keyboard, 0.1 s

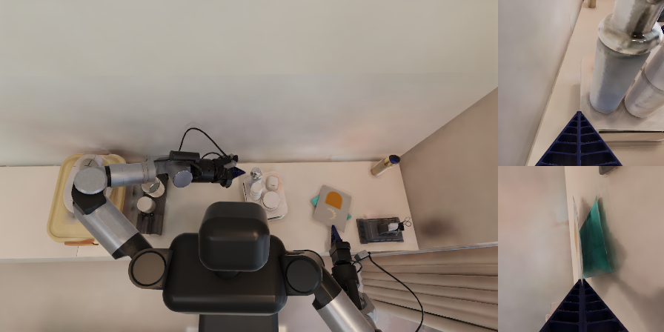R 365 1126 155, 5 27 96, -2 96 -27, 3. L -7 1027 357, 83 53 17, 20 0 -98, 0. Camera 1171, 1 94 35, 100 -1 0

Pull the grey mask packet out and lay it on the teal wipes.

R> f1 x3
